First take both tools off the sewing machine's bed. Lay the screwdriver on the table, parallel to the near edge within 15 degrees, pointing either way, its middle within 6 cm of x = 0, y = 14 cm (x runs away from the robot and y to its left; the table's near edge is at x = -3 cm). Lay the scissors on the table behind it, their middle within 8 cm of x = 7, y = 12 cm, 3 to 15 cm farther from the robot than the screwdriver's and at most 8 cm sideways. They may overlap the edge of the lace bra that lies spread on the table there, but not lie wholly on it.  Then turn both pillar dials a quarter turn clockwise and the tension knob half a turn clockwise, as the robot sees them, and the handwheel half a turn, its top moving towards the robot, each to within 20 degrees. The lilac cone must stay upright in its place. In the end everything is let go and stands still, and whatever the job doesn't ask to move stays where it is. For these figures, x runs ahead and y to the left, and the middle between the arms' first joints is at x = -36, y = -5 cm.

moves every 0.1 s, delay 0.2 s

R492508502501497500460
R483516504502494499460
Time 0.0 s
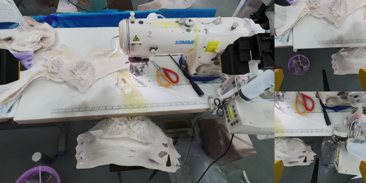C556 R564565312498589546600499507094 L428564302498587549600499505094

R467531507505488498460
R457538508508484498467
R455547510509480498480
R457554514509478497495
R463560518510474497500
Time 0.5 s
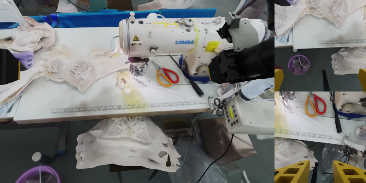C556 R552577317491586550597497523025 L428564302498587549600499505094

R467562520510471497500
R472563524510469497500
R472566528509467498500
R474569529507470498500
R475567529505473499500
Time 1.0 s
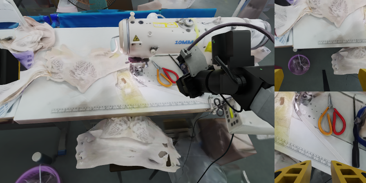C556 R540603330477576561585485551023 L428564302498587549600499505094

R482553526503480500500
R487541522502486501500
R491523518502491502500
R493512516502494502500
R496500514503497503500
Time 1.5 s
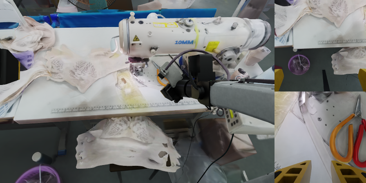C556 R533630342463574555567480571023 L428564302498587549600499505094

R497492513504498503500
R497489511504499503500
R498489511503499503500
R498490510503499503500
R498490510503499503500
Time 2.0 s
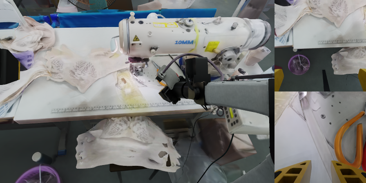C556 R532633343462575554566481573023 L428564302498587549600499505094

R498494506
R499496504
R499498502
hold
hold
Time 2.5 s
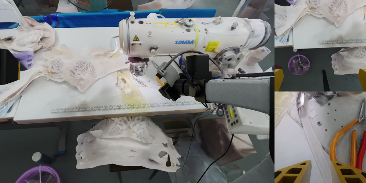C556 R531630345459572556566481573023 L428564302498587549600499505094

hold
R500504506499505498500
R500509512498509497500
R501510516497510497500
R500509517497508497500
R499509514499506498500
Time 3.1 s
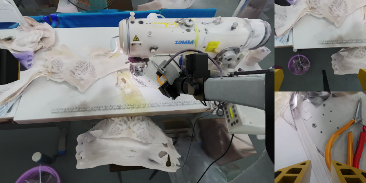C556 R532631348462573557568481571023 L428564302498587549600499505094

R498512510499504498500
R496516506498503498500
R495516506498502498500
R495510504
R497509499498502498500
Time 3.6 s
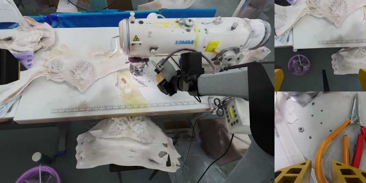C556 R532635354465573558571481567023 L428564302498587549600499505094

R498509496498502498500
R498509495498501498500
R498509495498501498500
R498509494497501498500
R498509494497501498500
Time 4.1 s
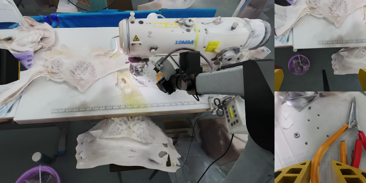C556 R531636356465572559572480567023 L428564302498587549600499505094

R499508494497501498500
R499508494497500499500
R499508494
R499508494
R500507494
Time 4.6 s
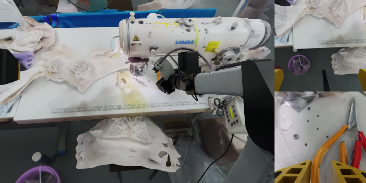C556 R531636356467573560572479566022 L428564302498587549600499505094

R500507494
R499507494
R499506495
R499506495
R500506496
R500505496
R500505496
R500505496
R499505496
R500505496
R500505496
R500505496
R500505496
R500505496
R500506496499500500478
R500506496499500500478
R503505498499501499492
R504506498498501499492
R504506498499501499492
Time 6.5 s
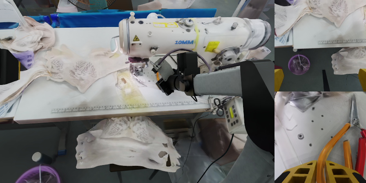C556 R530636355465573559572480567008 L428564302498587549600499505094

R504505499
R504500495
R505495492
R505486486
R506478481
R506471480
R506465484504502500493
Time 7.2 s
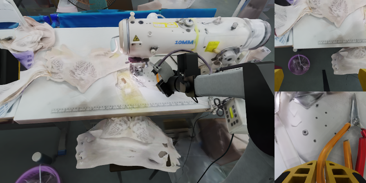C556 R530636352465575557571481568008 L428564302498587549600499505094

R505466496506502500493
R504468506508502500493
R504468514510502501493
R504468514510502501493
R504468514510502501493
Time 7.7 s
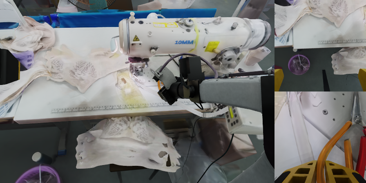C556 R531635342466579551571485569008 L428564302498587549600499505094

R503468514510502501493
R503469515510502501493
R502473514509502501493
R502481512506501501493
R500488510504501501493
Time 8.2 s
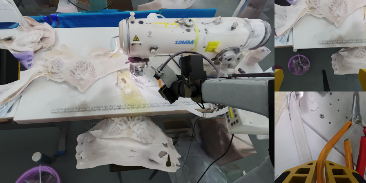C556 R531632343467577554571483568008 L428564302498587549600499505094

R499491508503500501493
R500492507
R500495505
R500497503
R500498502
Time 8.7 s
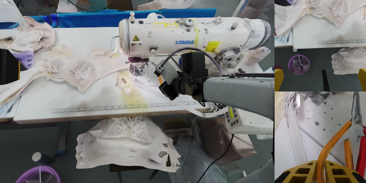C556 R531629345467575557571481567008 L428564302498587549600499505094

hold
hold
hold
hold
hold
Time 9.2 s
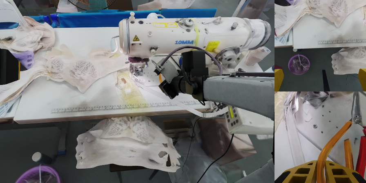C556 R531628346467575558572480567008 L428564302498587549600499505094

hold
R502499487500498500493
R504497475500497500493
R503495449499492500493
R500498429498487500493
R481501425497476499493
R462501431498467499493
R441504456499459500493
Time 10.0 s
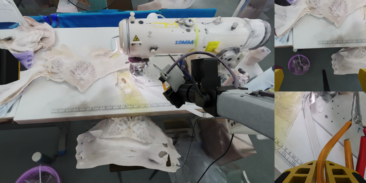C556 R533622332463574557567479571008 L428564302498587549600499505094

R426509474498453500493
R418512493498454500493
R415511505499457500493
R414514506499464501493
R415519503499469501493
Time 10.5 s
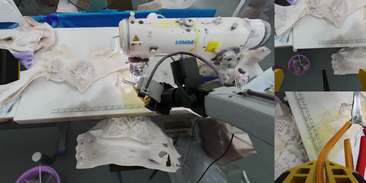C556 R509621322441574531525480595008 L428564302498587549600499505094

R425525502498473500493
R436529503497475499493
R456530503497480499493
R471530500498484500493
R483528494498488500493
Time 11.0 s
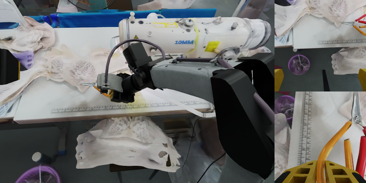C556 R478626330433574509490479597008 L428564302498587549600499505094

R488528491497491500493
R491524488496493499493
R492519488496494500493
R493514488497495500493
R493513488497495500493
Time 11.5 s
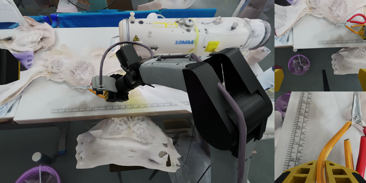C556 R474632332433574504481479596008 L428564302498587549600499505094

R494514489497495500493
R494513489497496500493
R495512490497496500493
R497508493498498500493
R499504496
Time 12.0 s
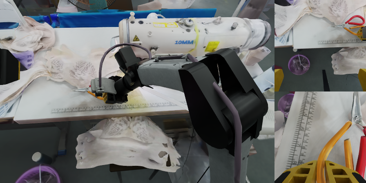C556 R472634331433574501479480596008 L428564302498587549600499505094

R500502498
R501503498
R501503498
R501503498
R501503498
R502503498
R502503498
R502503499
R501502499
hold
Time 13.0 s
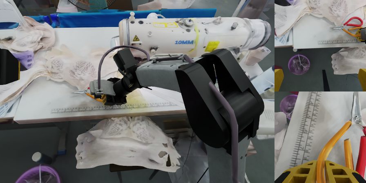C556 R472635330432574499477480595008 L428564302498587549600499505094

hold
hold
R501501500499500499517
R501501500499500500517
R501500500499500500512
hold
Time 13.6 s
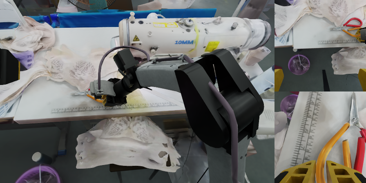C556 R472635329432574499477481595017 L428564302498587549600499505094

hold
hold
R501495501
R501489501
R503478502502502500500
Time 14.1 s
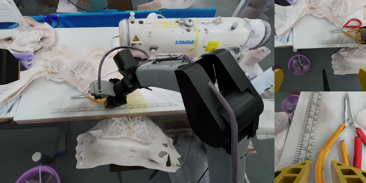C556 R472635329433574498477482596023 L428564302498587549600499505094

R505467504504503501500
R519450504508512500500
R532435504511520500500
R551439504513531497500
R566452508513540494500
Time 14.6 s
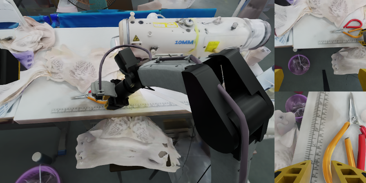C556 R475631325434576498480484597023 L428564302498587549600499505094

R576474509509547491500
R578485512507550490500
R579491516506552490500
R580492518506553490500
R585493521506554490500
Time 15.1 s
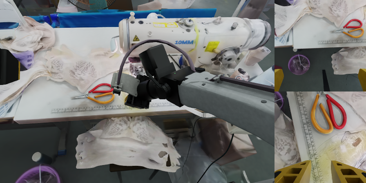C556 R498617324448578535522473594023 L428564302498587549600499505094

R589493522505554490500
R593495523504549491500
R595496523504544492500
R593498522504535493500
R590501521503528494500
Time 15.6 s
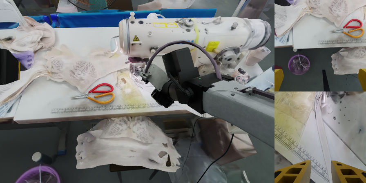C556 R528617331487582556567466566023 L428564302498587549600499505094

R581508521502519495500
R574515522501512495500
R553516519501505495500
R534514516502500497500
R515503512503498498500
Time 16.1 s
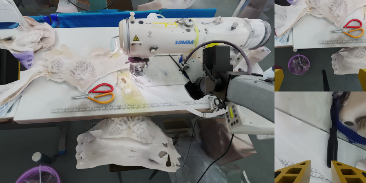C556 R562623339510582556584463540023 L428564302498587549600499505094

R508497507503499498500
R505493505503499498500
R506492505503500498500
R506493505503501498500
R507492505503501498500
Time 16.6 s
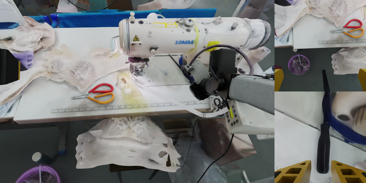C556 R566627341509582556583462541023 L428564302498587549600499505094

R506493504502502498500
R505494503
R504494503
R503495503
R503496502
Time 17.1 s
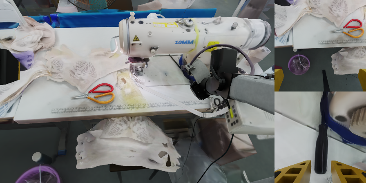C556 R567626342509581557583462541023 L428564302498587549600499505094

R502497501
R502498500
hold
hold
hold
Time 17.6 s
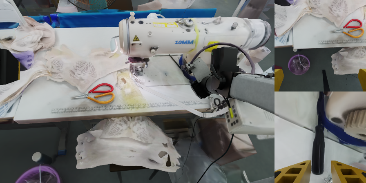C556 R567625343511581558583460540023 L428564302498587549600499505094

hold
R500508504498502499517
R500518509496505498517
R500526511494506498507
R500531509494505499500
R498525508497503499500
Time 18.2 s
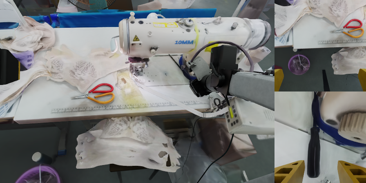C556 R569628345515582555583460538040 L428564302498587549600499505094

R497520509
R495515506
R494511503
R494508501
R493506501
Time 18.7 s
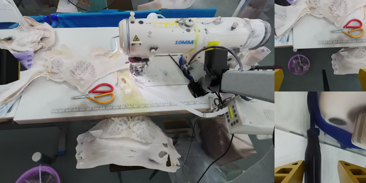C556 R571633348518583553584459536040 L428564302498587549600499505094

R493507501
R493507501
R495507500
R497504500
R498502500
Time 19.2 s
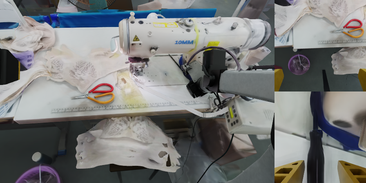C556 R570634348517583553584459536040 L428564302498587549600499505094

hold
hold
hold
hold
R500502500500500500468
R500504499499500500468
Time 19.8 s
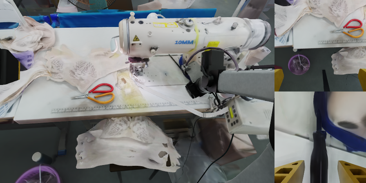C556 R569635348517583553584460536040 L428564302498587549600499505094

R500504499499500500487
R500503499499500500490
R501503499499500500490
R500503498499500500490
R497499496
R493495495
R487490491
R483486487
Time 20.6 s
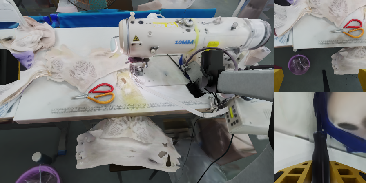C556 R568635348517583553584460536019 L428564302498587549600499505094

R480480480
R480475475
R487473473503501500490
R493475475503502500490
R499482482503502500490
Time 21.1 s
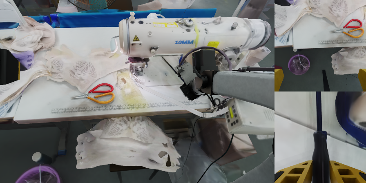C556 R560631342516585551583461539019 L428564302498587549600499505094

R501489488
R501494492
R501494493
R501493493
R501494493
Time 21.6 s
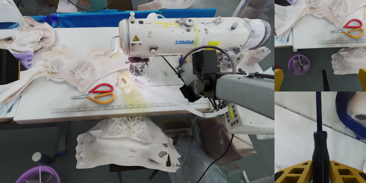C556 R559628339517584551584461537019 L428564302498587549600499505094

R501494495
R501496498
R500499498
hold
hold
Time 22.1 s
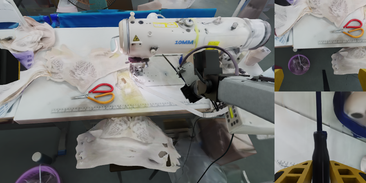C556 R559626338517583553584460536019 L428564302498587549600499505094

hold
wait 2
R496497489
R491495478500499500490
R485491458500496500490
R482488445501495500490
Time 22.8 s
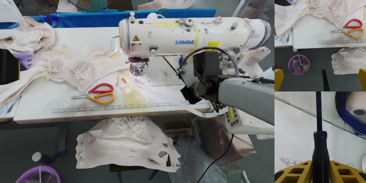C556 R559626335517584552584460537019 L428564302498587549600499505094

R482489433501489500490
R482490431502485501490
R470495445501476501490
R455498462501467501490
R437503488499461500490
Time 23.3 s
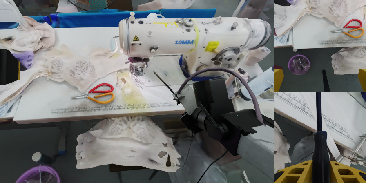C556 R550621305508583556576459550019 L428564302498587549600499505094

R427507504497459500490
R421508518497460499490
R417504526498462500490
R414499531500465502490
R413501531500467502490
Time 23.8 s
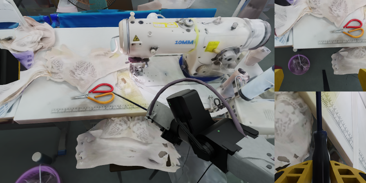C556 R527624305485584552546459579019 L428564302498587549600499505094

R414506529499469502490
R414508528499470502490
R422511523500473502490
R429514519500475503490
R449516512500481503490
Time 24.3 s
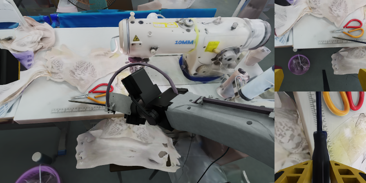C556 R491627319465584541511460591019 L428564302498587549600499505094

R463517509499486503490
R476517504499490502490
R481516504499492502490
R485511503499494502490
R487507503499495502490
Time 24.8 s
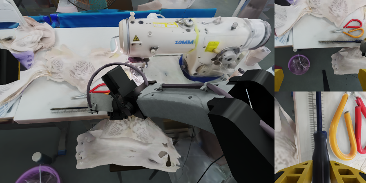C556 R480633322460584536498460592019 L428564302498587549600499505094

R488503503500496503490
R488503503500496503490
R489504502499496502490
R490505501498496502490
R491503501499496502490
